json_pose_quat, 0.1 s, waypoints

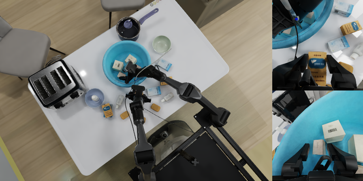R 600 23 65, 52 59 -62, 47 -80 -37, 51. L 423 26 91, 30 -31 -90, -76 -65 -3, 49. Camera 299 137 1258, 13 -10 -99, -61 -80 0
{"right": {"position": [0.600, 0.023, 0.065], "rotation": [0.271, -0.885, -0.161, -0.343], "gripper": 0.051}, "left": {"position": [0.423, 0.026, 0.091], "rotation": [0.081, 0.884, -0.411, 0.207], "gripper": 0.049}}

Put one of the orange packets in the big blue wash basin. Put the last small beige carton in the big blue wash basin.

{"right": {"position": [0.606, 0.022, 0.076], "rotation": [0.262, -0.879, -0.164, -0.364]}, "left": {"position": [0.423, 0.025, 0.091], "gripper": 0.043}}
